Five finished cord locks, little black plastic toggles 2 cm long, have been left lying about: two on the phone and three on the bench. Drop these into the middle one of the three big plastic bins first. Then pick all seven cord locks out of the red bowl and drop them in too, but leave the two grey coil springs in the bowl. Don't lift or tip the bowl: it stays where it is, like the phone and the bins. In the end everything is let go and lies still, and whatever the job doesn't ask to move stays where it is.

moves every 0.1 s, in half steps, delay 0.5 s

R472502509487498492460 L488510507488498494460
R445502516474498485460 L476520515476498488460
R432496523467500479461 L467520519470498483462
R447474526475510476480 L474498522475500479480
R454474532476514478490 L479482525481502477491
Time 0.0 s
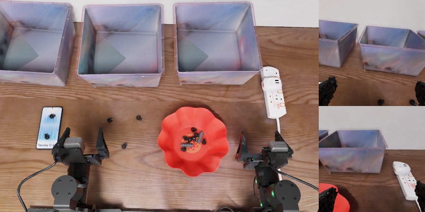C570 R571682297499510599600495501090 L446684299499511599600493502090

R449476532475512479500 L479484528481502477500
R444484532474508482500 L474486529479498478500
R438484531475504486500 L473486530480498480500
R431488531476500488500 L471488531479494481500
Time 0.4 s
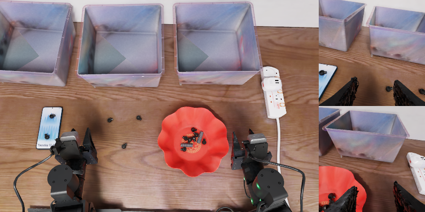C570 R559687299491530595598487513036 L440693301495530595599489509036

R425490533474496489500 L467492532477492482500
R419494532473494490500 L465492533478490484500
R417498532474492492500 L461492534479488485500
R409500532475488496500 L458492534478488487500
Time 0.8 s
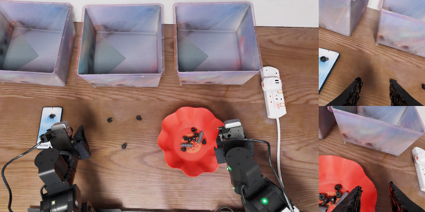C570 R548688303497550587595475518030 L435697303497548588597479515032

R407508529472486496500 L456492535478486487500
R406514524468484497500 L453492537477484489500
R403518524469482498500 L451496538477482489500
R403520524470482500500 L447498536477480492500
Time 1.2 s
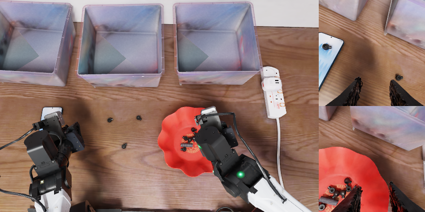C570 R537691307502567574590467527030 L431701306499565576593474524032

R405526523469480498500 L445500536476478495500
R405530520467478499500 L443502534475476496500
R405532520467476499500 L442504536473476497500
R404536518467476499500 L439506535473474497500
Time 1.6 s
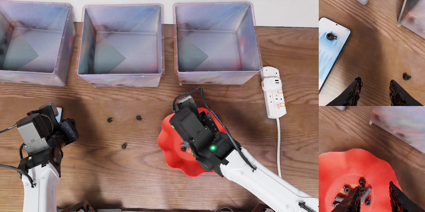C570 R527694311503578563586466538030 L427705309501577564590471533032

R404538518468474501500 L439506535474474499500
R406542517468474501500 L439508535473474500500
R409544515467474502500 L439508535474474502500
R432530508478480504500 L451502528485480503500
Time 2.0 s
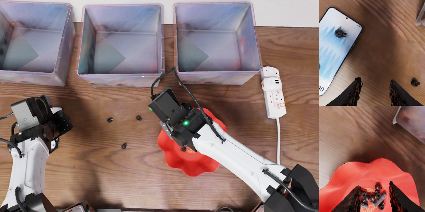C570 R513700315503589545581472551030 L421709312503589546584474547032

R436530505480480507500 L453500524486480505500
R441526504481482504500 L455500520484480505500
R439530508481482504500 L455504526484480505500
R454528502485486503500 L463502520491484504500
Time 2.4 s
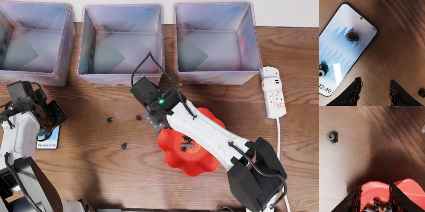C570 R502706319502596530576479562030 L416713315503595530579480558032

R460524500488486504500 L466498518494486505500
R463518500488488504500 L467496517495488506500
R461520501489488506500 L467498517495488506500
R466524501490490503500 L469500515494488505500
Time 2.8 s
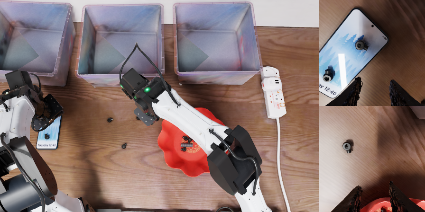C570 R494710321501598518571487570030 L412715318502598517575487565032

R470522497490490503500 L471498514495488504500
R470520500492490503500 L472498516496490505500
R472518499492490503500 L472498513496490505500
R472518499492492503500 L472498513495490504500
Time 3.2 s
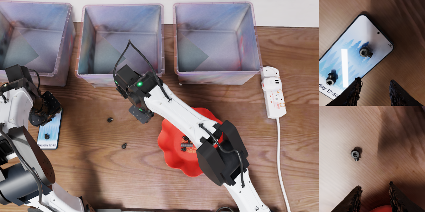C570 R489714322500599510567492574030 L409716320501599510571492570032

R476516495492492503500 L476498511498492504500
R481514494495494504500 L477496512501492504500
R484512495497494502500 L479494508501492504500
R485510493497496502500 L479494508501494504500
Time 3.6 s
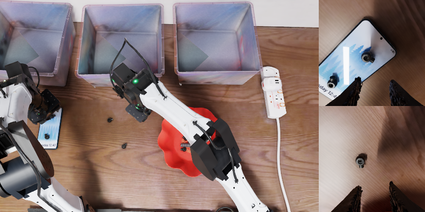C570 R486716323500600506565495576030 L407717321500600507570495572032

R486510495496496501500 L480494510502494503500
R488510494496496501500 L480494510502494503500
R488510494 L485496506502494503500
R492506493 L491498504
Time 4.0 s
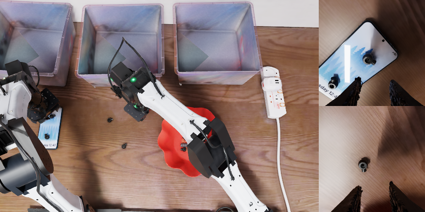C570 R485717323499600504564497577030 L407718321500600504569497573032

R495502496 L496500501
hold
hold
hold
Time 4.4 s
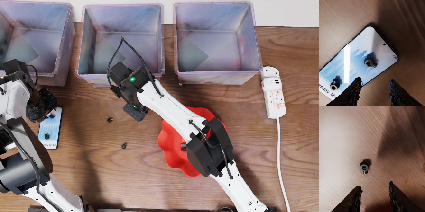C570 R484718323499600503563498578030 L405717322499600505567497574032

hold
R487504500510500513500 L497506502500486500500
R474508499519500526500 L494512502498472501500
R488500487514500519500 L491516502498460501500
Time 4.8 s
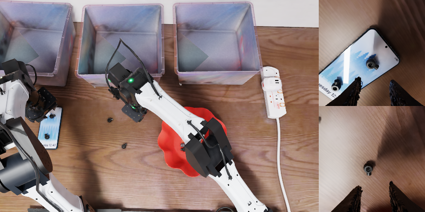C570 R483718323498600503562499578030 L404717322498600505566497575032

R497470482507500510500 L490518503500454500500
R496456495506502508500 L491510504501466502500
R497460500506502508500 L494504505501478502500
R500464500505502506500 L496500505502488503500
R500464500505502506500 L496498505504494502500
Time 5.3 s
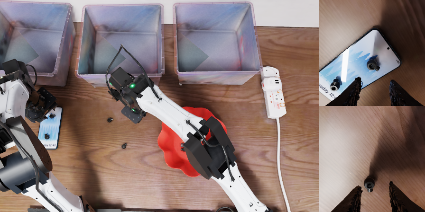C570 R480725324492599508562499579030 L404718321498600503561498579032

R498488501502504503500 L500516503500484500500
R498522501500504500500 L501530502498470497500
R503550498495502496500 L502544499495458496500
R506564495492502493500 L502548499494452495500
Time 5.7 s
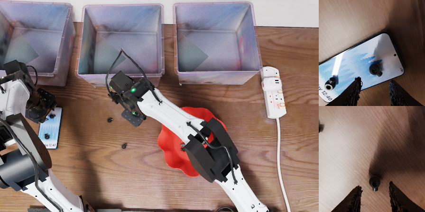C570 R480724322490599508561499579030 L403720321498600502547499588032

R510564493491502492500 L502534499498448497500
R511566492490502490500 L501520502499446498500
R511560492490502490500 L500506503502460499500
R511554492491502492500 L501504502500476500500
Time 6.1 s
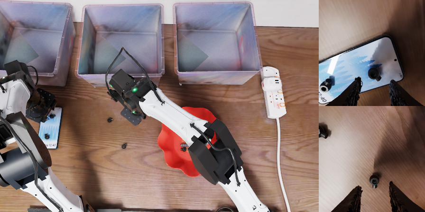C570 R479721323487598511562499579030 L403723322498600501539500592032

R510546493492502493500 L501504502500488500500
R508544494492502493500
R510544493492502493500
R508544494494502492500
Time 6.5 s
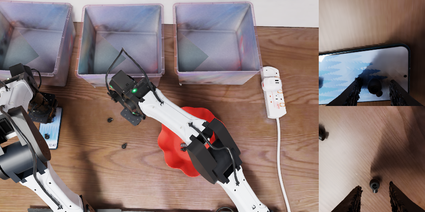C570 R478723323487598511562499579030 L403728321499600498518502598032

R508536494495502494500
R505522496
R503506500499500498469 L502504499500502500469
R501502502500500500469 L502504499500502500469
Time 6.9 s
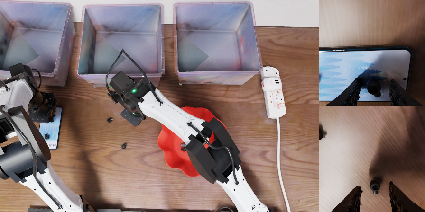C570 R479724323487599510562499579030 L403728322499600498507502600032

R501502502500500500487 L503504498499502498487
R503502500500500500487 L504504495499502498487
R502502499500500500487 L502502496499502498487
R502454499505500504490 L503454498507502502490
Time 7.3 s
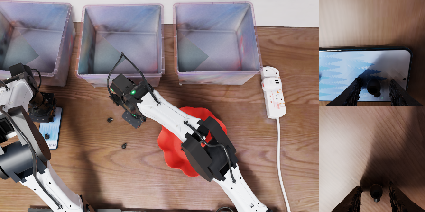C570 R480729322490599508562500578030 L403728322499600499507502600032

R502406499509500508490 L503406498515502507490
R501408502509500508490 L501408502516502508490
R495412506510500510490 L498422507516502508490
R493434508509500508490 L501456502509502506490
R496450505506500505490 L503476498
R495452506506500505490 L503476498
R495452506508500507490 L503476498
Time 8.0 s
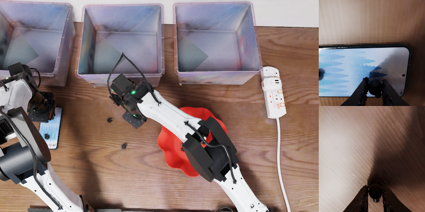C570 R480727321491599507562500578014 L403724322498600500507500600014

R492454509508500507490 L503476498
R492460509508500507490 L503482498
R495478506 L502492496
R498496504 L504502495
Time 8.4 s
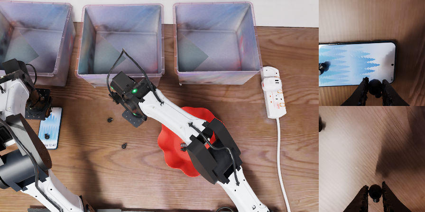C570 R480723321490599508562500578014 L402719323496600504507496600014

L502504496
hold
hold
hold
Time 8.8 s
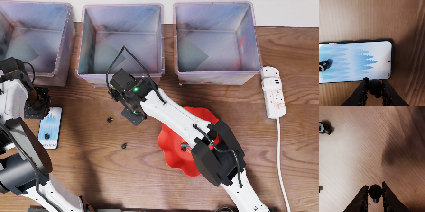C570 R480718322487599511562500578014 L402716323495600507507494600014

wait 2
R501468514507500502490 L523468518503504498490
R502436526514502505490 L547432533506510498490
R505408536519502509490 L558398559516514501490
R508390541524502509490 L560374585527516503490
R512386550526502511490 L561374586528516501490
R519390556527502510490 L566384583527516500490
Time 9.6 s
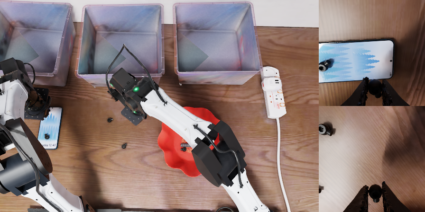C570 R479717322486598512562499578014 L403716322496600505507495600014

R524402559526502508490 L573398585526518498490
R526410563526502508490 L579404591528520497490
R527426570524504509490 L569430583525518497490
R526436575526504511490 L559460573518516497490
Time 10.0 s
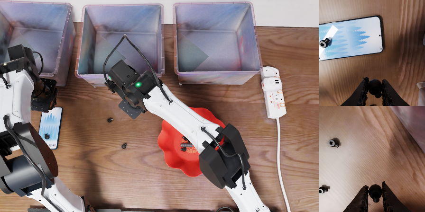C570 R478704327481596521563496577014 L412703327496600507517494598014

R519452563522502509490 L542492554509510496490
R520468557519502506490 L544504557508512497490
R514478557518500507490 L550502565510514497490
R515488564518502507490 L559502576513518498490
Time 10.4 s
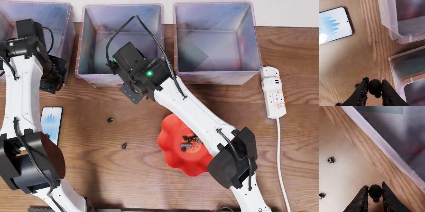C570 R479688337474590534566491575014 L423686338496598520530482594014

R519500566518502507490 L563506578516518498490
R518514564516502508490 L561512576516520498490
R520534560512500506490 L562516574514520499490
R524554552507500502490 L560518575514520502490
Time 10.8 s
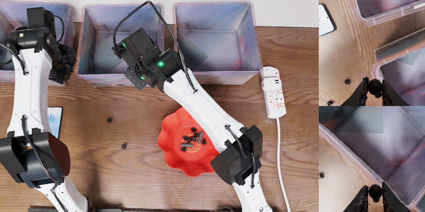C570 R481681347469584545568487572014 L430682345497597525537477590014

R522556551505500504490 L563520575514520502490
R516558528497498500517 L543516555511514502517
R512562509492496496517 L522512536506508501517
R503564498490496493513 L505508524503504500514
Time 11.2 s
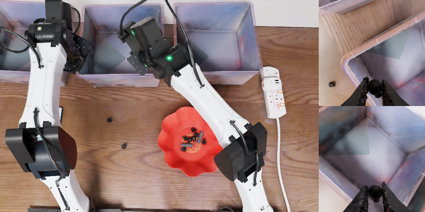C570 R482675359463573558572483567014 L439682355499594533545471584014

R502564496490496493500 L502506523
R502560496490496493500 L503508520
R504560495490496493500 L503510520
R500538473489488481500 L486500495497504502500
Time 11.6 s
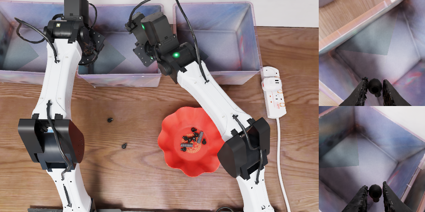C570 R485674368461566565575481564023 L448684362502592538553467578023

R497510452489478471500 L470484470494508505500
R491482437493472468500 L458472449492512506500
R476448438504466472500 L442462441495512506500
R469452428504462472500 L437462432495512506500
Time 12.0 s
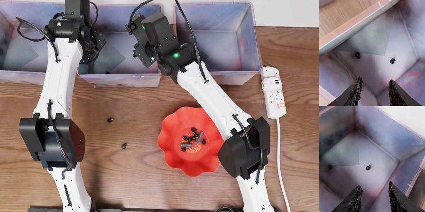C570 R485676367461566564574481565030 L448684364502592539554466577030

R471460427506462471500 L443468426494514505500
R475474432506462471500 L449484424494516505500
R477482432506462471500 L450496422492518503500
R477488435505462474500 L451504424492516503500
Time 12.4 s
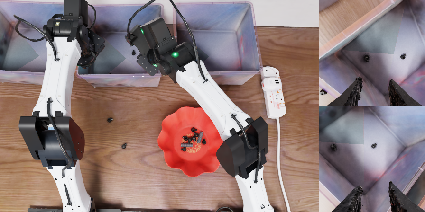C570 R488683359467579552564479573030 L445686360501594533558473577030

R478492437504462475500 L452504428494516502500
R479504438501464474500 L455510429494516502500
R479514438500464473500 L456514430495516504500
R478522439499462476500 L457520432495516504500
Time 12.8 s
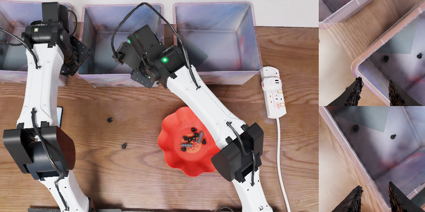C570 R484684346472587540544474586030 L435684350498596528564480575030

R476534441497462475500 L460522432494516502500
R480548440494462475500 L460528432494516502500
R482562439493462473500 L461530434496514501500
R482566436491460474500 L462534436496514501500
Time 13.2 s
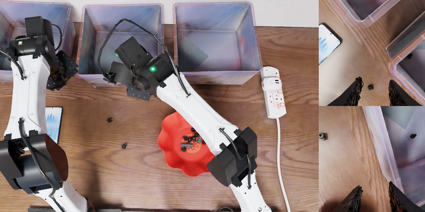C570 R481687335477592532522473594030 L427687339498598521569486571030

R483566433489460476500 L464536437496514501500
R485564432491460477500 L466540438496514501500
R486564433489460478500 L468542439496514501500
R486562433490460480500 L469542441496512501500
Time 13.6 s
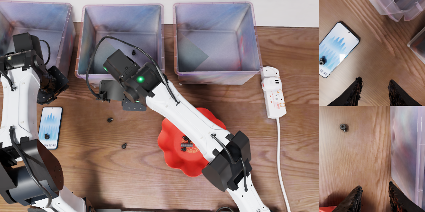C570 R477690327480594526504474596030 L420693330497599517573491568030

R485564432490460483500 L469542441496512501500
R490548450490470487500 L481524457498510501500
R487542455491474492500 L483520460498508501500
R488540460491476492500 L483520463501508502500
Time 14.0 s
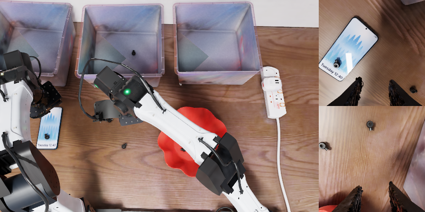C570 R473700316487598518479480596030 L413702320497599512578495563030

R487542455491476492500 L481524457498506501500
R489534461492480493500 L487514465
R491530464494482495500 L490508473498504501500
R491526472495484496500 L488508474
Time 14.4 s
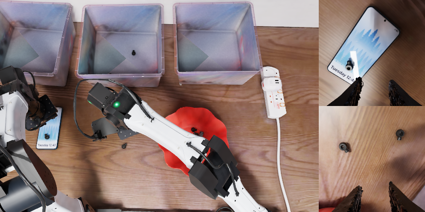C570 R471708307492599511462487591030 L408710313498600508581497559030

R493526470494486495500 L489510471498502501500
R491524472494486495500 L489512471
R491524472494488495500 L491510474
R494522472495488496500 L493510473498500501500
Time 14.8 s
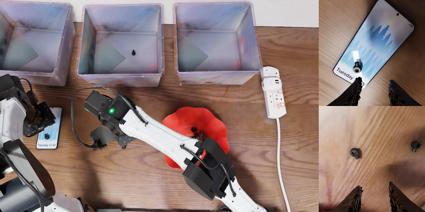C570 R470713303495600508453491588030 L405714309498600507583498556030

R494520472495488496500 L493512473
R494520475495490496500 L494510475497500500500
R493514480496492498500 L496506478
R495512484496494498500 L499504481
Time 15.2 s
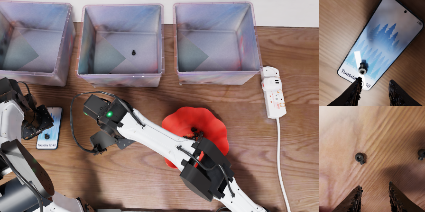C570 R469715300496600506448493585030 L403715307497600506584499554030

R497512485496496498500 L500504483
R497510485 L501504484
R497510485 L500502487
R496508488 L501498494
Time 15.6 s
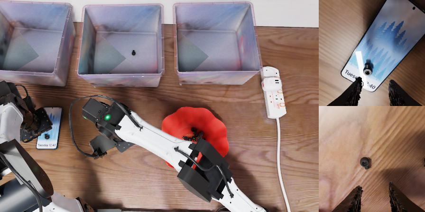C570 R469717298497600504444494583030 L402717306497600506585500553030

R498506491 L500496497
R500502497 L500494503
L500494503
L500496503
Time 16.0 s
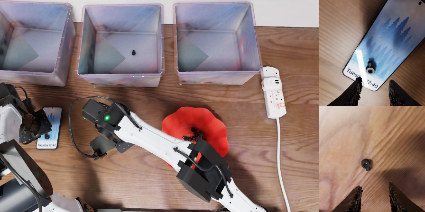C570 R469718298497600504443495582030 L402718304497600504585500553030

hold
hold
hold
hold
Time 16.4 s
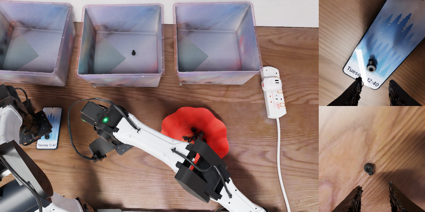C570 R468719296497600503442496582030 L402718303497600504584500554030

R500526493493500498500 L498526497494500499500
R499554486486500495500 L494554492488500497500
R499564486486500495500 L498568487484500495500
R498556491491500494500 L501576482478500491500
R494530499 L503556483482500493500
R492514503 L502540489488500497500
R489502506 L500526493492500499500
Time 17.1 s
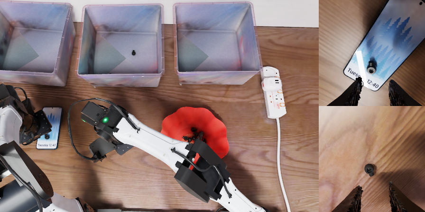C570 R468720296498600501442498582030 L401718304496600506584500554030

R491498504 L501522492493500498500
R489498506 L503522490492500496500
R489498506 L503522490492500496500
R491498504 L503522490492500496500
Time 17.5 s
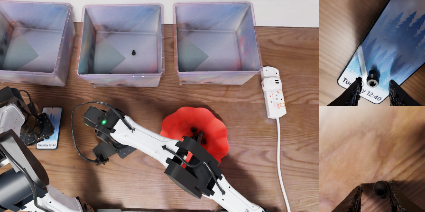C570 R470730294503600495443506582030 L401725303499600500584501554030

R491498504 L503522490492500496500
L501518492493500498500
L499508496
R500498500500500500470 L499504498497502500470
R500498500500500500470 L499504498498502501470
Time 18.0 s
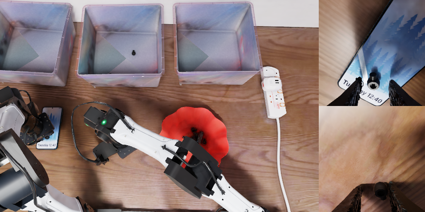C570 R469730294503600495442505582030 L401726303499600500584501554030

R500498500500500500486 L499502498498502501488
R500498500500500500486 L499502498498500501487
R500498500500500500486 L499502498498500501487
R498450501502500506490 L499454498508500507490
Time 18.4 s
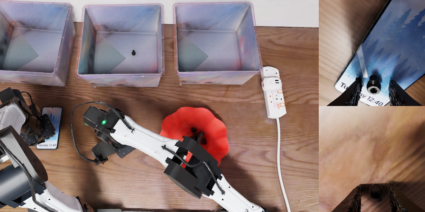C570 R468730294501600496442504582022 L402728302500600497584501554022

R498402501507500512490 L497406500517500513490
R495404504507500512490 L495408504517500513490
R490412507509500516490 L496428511517500510490
R492442506506500511490 L499466508511500504490
R498462504505500506490 L500476507508500501490
R498468504504500505490 L502476509508500501490
R498468504504500505490 L500476507508500501490
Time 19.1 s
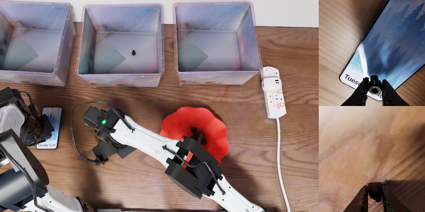C570 R469727294501600495442505582014 L401723301498600498584503554014

R496470505504500505490 L500478510508500501490
R496472505504500505490 L502482509508500501490
R498482504 L502490506
R498492504 L502496503
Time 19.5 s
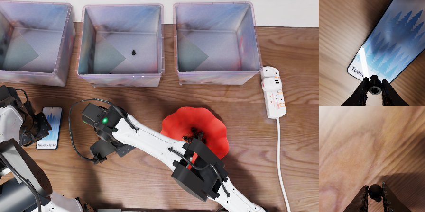C570 R468722294498600497442502582014 L401719301495600501584503554014

hold
hold
hold
hold
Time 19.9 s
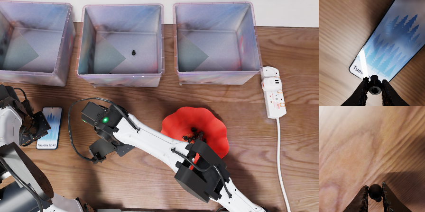C570 R468719294496600498442500582014 L400717302494600503584503554014

hold
hold
hold
R500504500
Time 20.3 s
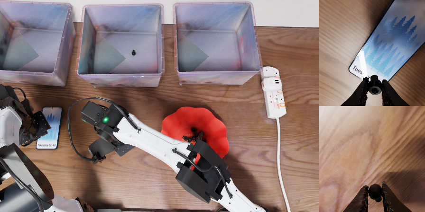C570 R468718294496600498442499582014 L401716302494600504584503554014

R509480528505514504490 L521474525503508500490
R516454558513530508490 L541446552507514500490
R519434580517542513490 L552420584514518502490
R522414598522550516490 L556404606520520503490
R524410599521554519490 L559404603521520502490
R524414594521554519490 L560412598518518501490
R527422587519552519490 L564422597518520501490
